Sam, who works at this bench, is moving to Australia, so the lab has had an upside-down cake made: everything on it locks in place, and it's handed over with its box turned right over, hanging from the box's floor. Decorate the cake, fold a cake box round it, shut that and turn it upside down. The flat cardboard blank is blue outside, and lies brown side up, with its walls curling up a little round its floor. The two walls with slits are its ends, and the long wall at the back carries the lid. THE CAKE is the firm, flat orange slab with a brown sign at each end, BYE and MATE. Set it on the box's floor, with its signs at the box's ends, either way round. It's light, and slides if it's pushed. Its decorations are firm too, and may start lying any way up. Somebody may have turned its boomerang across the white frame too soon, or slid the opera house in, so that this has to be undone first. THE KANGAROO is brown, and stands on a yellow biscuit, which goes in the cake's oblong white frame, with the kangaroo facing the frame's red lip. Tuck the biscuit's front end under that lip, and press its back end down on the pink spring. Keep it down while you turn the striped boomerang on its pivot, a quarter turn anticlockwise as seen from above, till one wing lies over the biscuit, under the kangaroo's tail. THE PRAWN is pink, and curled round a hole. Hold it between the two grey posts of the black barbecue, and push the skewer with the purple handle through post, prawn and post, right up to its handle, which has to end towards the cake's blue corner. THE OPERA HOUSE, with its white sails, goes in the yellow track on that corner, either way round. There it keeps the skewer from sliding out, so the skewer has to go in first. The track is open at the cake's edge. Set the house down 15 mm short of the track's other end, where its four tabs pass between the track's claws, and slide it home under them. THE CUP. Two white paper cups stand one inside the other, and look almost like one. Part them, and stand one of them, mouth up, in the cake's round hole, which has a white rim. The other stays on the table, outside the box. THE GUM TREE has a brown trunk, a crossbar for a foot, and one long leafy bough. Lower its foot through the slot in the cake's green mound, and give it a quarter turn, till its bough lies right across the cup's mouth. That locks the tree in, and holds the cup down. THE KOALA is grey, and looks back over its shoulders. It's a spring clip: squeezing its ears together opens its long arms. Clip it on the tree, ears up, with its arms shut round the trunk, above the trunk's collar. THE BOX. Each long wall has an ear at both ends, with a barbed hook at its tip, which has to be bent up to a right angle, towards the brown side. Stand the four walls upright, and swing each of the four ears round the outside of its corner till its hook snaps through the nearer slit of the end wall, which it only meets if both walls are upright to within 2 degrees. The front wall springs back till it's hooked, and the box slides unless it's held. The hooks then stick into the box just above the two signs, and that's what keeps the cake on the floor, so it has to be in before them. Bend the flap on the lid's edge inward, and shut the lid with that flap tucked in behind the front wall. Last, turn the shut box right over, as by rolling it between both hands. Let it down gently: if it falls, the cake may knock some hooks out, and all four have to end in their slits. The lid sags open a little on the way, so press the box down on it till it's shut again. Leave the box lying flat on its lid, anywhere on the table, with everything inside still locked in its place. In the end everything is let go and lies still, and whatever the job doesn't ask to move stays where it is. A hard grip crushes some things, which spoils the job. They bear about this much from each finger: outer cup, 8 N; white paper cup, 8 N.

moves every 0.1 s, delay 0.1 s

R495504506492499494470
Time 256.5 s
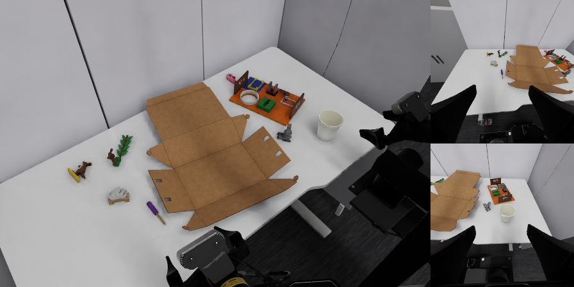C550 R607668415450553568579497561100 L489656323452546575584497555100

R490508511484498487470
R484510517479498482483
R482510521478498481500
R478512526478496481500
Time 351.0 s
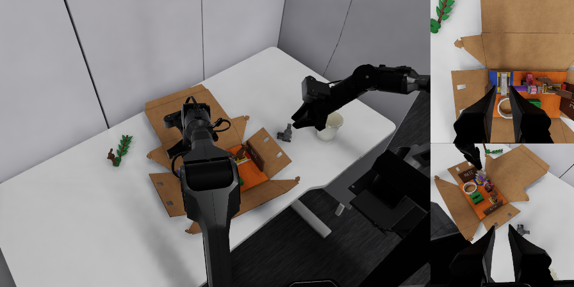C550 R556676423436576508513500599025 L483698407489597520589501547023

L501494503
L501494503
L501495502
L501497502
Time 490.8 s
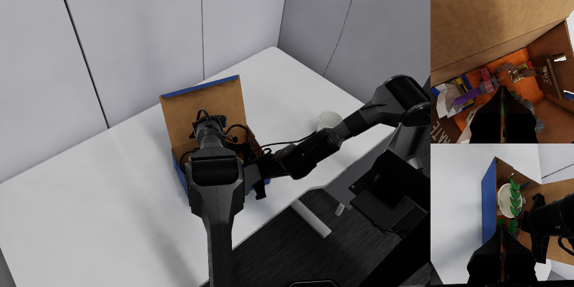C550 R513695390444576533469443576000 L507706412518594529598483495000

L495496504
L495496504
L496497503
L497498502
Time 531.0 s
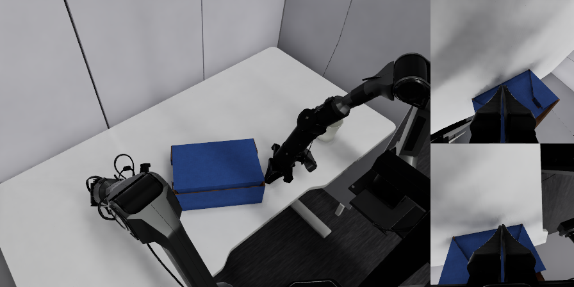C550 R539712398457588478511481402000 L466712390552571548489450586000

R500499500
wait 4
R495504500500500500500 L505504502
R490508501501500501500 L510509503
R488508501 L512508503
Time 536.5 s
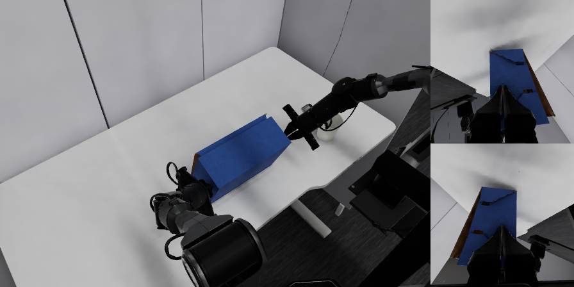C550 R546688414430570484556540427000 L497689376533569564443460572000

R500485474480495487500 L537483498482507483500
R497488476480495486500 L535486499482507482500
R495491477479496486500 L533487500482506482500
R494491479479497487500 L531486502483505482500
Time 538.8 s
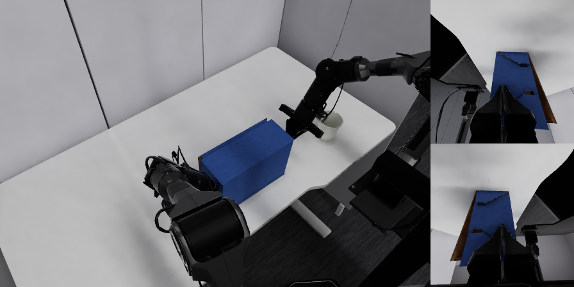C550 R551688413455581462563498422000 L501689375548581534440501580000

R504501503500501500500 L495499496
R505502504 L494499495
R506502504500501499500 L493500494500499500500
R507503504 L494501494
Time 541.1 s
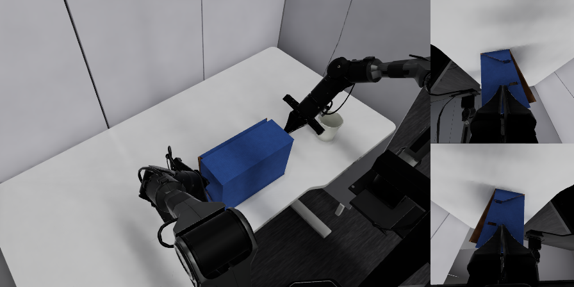C550 R549684421438575478560528425000 L494684379538574555444471578000

R485484520516502519500 L485483523522499511500
R485488516514502516500 L489488520519499509500
R486492512511502512500 L493492518515499507500
R489498506506502507500 L498498513509499504500
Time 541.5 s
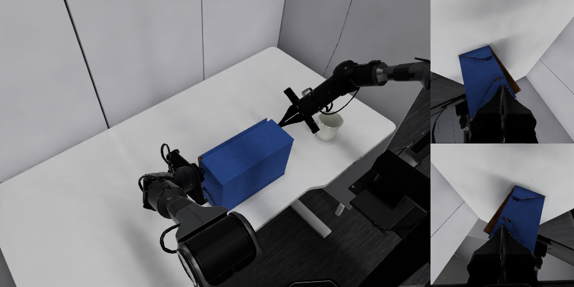C550 R545681424426567487554547430000 L492681384533566567449452572000

R492501501503501503500 L502502509504499501500
R494502496501500501500 L506504505501500499500
R495502494499499501500 L509504504500501498500
R494501492498498501500 L512502503500503497500
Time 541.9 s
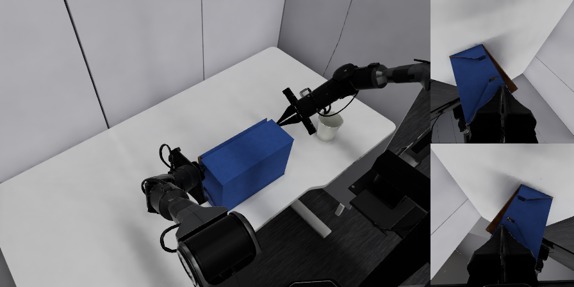C550 R543681424424564489553551432000 L492681385532563571450447569000

R493499488497497501500 L517501503500504496500
R492499484496495501500 L521500503500506495500
R492498480495494502500 L525499503500507494500
R492497478494494502500 L527499503500507494500
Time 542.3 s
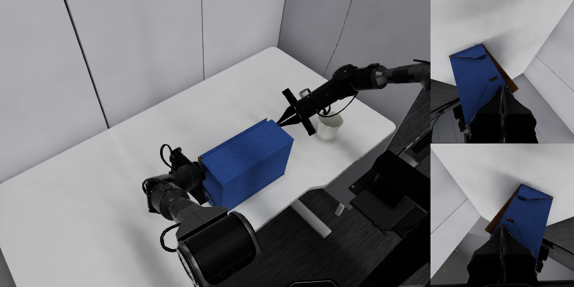C550 R543681424424564489553552433000 L493681386532563571450447569000

R492497478495494502500 L527499503500508494500
R491497476494493502500 L530498502500508493500
R491497473493492502500 L533498502500509492500
R491497470493491502500 L536497501500510492500
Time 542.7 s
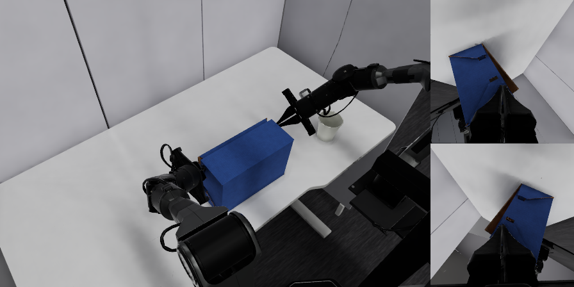C550 R543681424424564490553552433000 L492681386532563571450447569000

R490496468492490502500 L538497501500511491500
R490496467492490502500 L539497501500511491500
R490496467492490502500 L539497501500512491500
R490496467492490502500 L539497501500512491500
R491496467492490502500 L539497501500512491500
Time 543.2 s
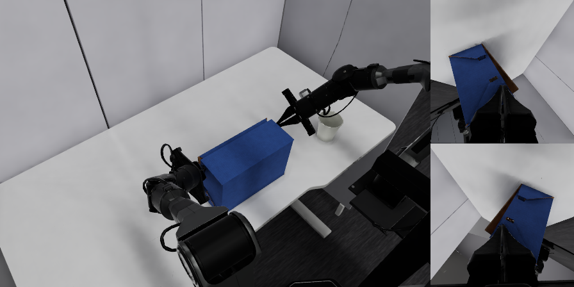C550 R543681424424564490553552432000 L492681386531563571450447569000

R491496467492490502500 L539497501500512491500
R491496467492490502500 L539496501500512491500
R491496467492490502500 L539497501500512491500
R491496467492490502500 L539497501500512491500
R491496467492489502500 L539497501500512491500
R486497473488490498500 L534498507494511488500
R482498480484491494500 L530499512489510485500
R477497485481492491500 L526498518485509483500
R476497486479492489500 L526498519483509483500
R475497486479492489500 L526498520483510483500
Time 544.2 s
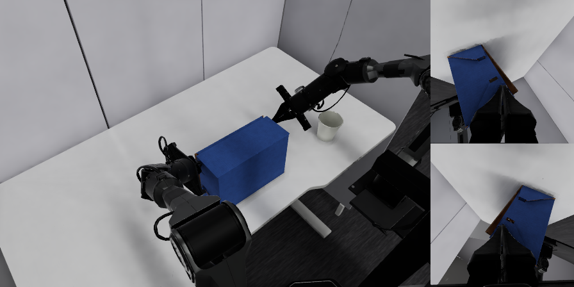C550 R540681428429569486555542427000 L489681390534568565445458572000

R475497485479492489500 L526498520483509482500
R475497484482492493500 L528498520488510484500
R475497482486492497500 L529498519493509487500
R476497480489492500500 L531498518496509489500
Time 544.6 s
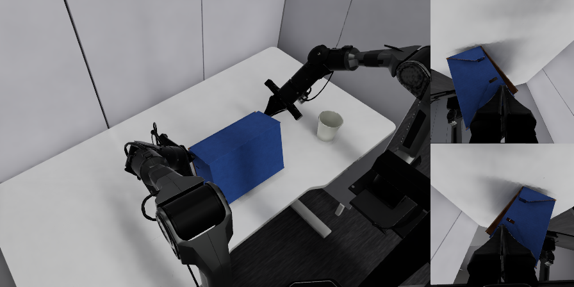C550 R535682434437574476558524422000 L485682396541573554442475577000

R479496476491492501500 L534497514498509490500
R479496475492492503500 L535497513500509491500
R479496474493492504500 L536497513502510492500
R478497475494492505500 L535497515502510492500
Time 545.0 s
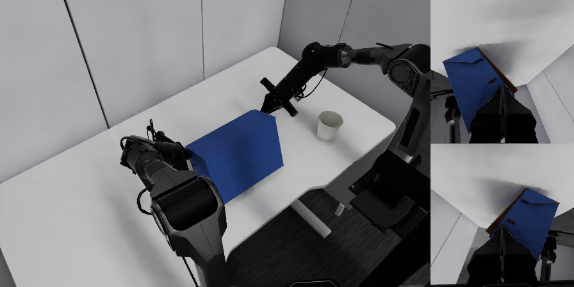C550 R534683436438575475559523422000 L483683398541574553442476578000

R477497475494492505500 L535497515503510492500
R476497476494492505500 L535497516503509492500
R476497475494492505500 L536497516503509492500
R477496473494492505500 L537496514503509492500
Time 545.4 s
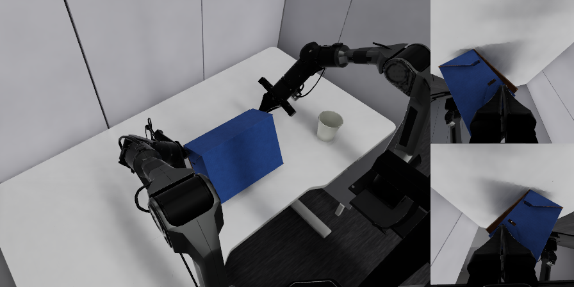C550 R532684438438574475559524423000 L482684400541573554443475578000

R479495471494493505500 L538495512502509492500
R480494470494493505500 L539494511502509492500
R481494469493493504500 L540494510502509491500
R481494469493493504500 L540493510502509491500
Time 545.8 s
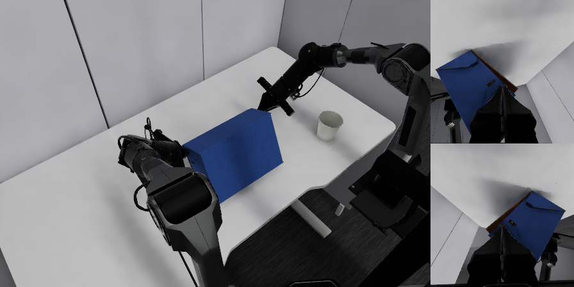C550 R532685439437574476559525423000 L481685401541573554443474578000

R481494469493493504500 L540493510502508491500
R481493469493493504500 L540493509501508491500
R481493469493493504500 L540493509501508491500
R475498475495492507500 L537497517504509492500
R468502480497491509500 L533502525507510493500
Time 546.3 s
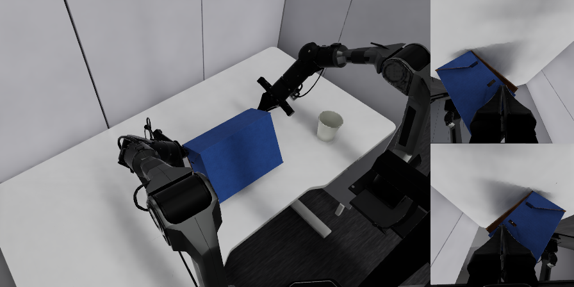C550 R532685439437574476559526423000 L481685401541573555443474578000

R463507484498490511500 L531506532510511495500
R461508484499490512500 L531508534512511495500
R461510481499489513500 L534509533513512495500
R461510478500488514500 L537508532514513495500
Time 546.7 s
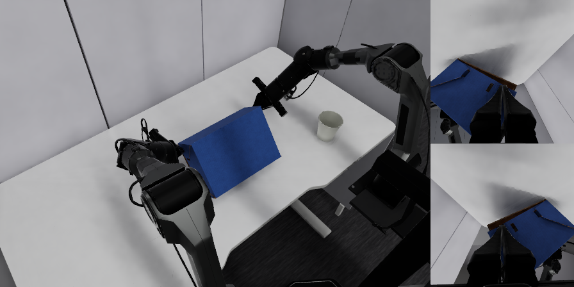C550 R527690445432571479558533425000 L477690407539570560445466576000

R462511474501488514500 L540510531514513496500
R463512471502488514500 L544510530514513498500
R465514466503489512500 L548512528513512499500
R466515462503489510500 L551513526512511500500
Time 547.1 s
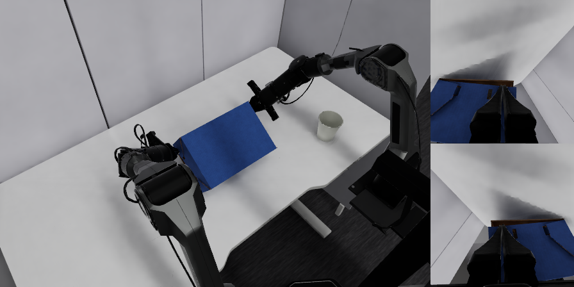C550 R522697451427566486555545429000 L472698413535566566448455573000

R468516458501489507500 L554514523508511499500
R469516455499488504500 L557513520505512497500
R471511452496487504500 L559509517503513495500
R473508449494486504500 L561506515503514493500
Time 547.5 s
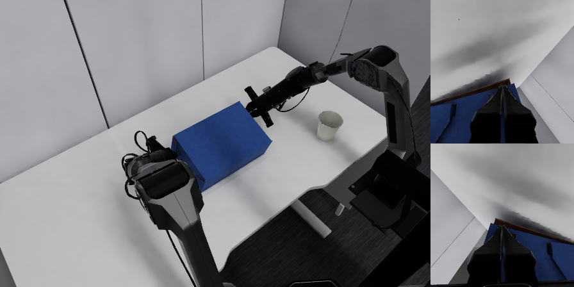C550 R520706454426567495551552431000 L470706416527566570449448569000

R474505448493485505500 L562503513504515492500
R474503448493485505500 L562501513504516491500
R474501448493485506500 L562499513505516491500
R474498448493485506500 L562496513505516491500
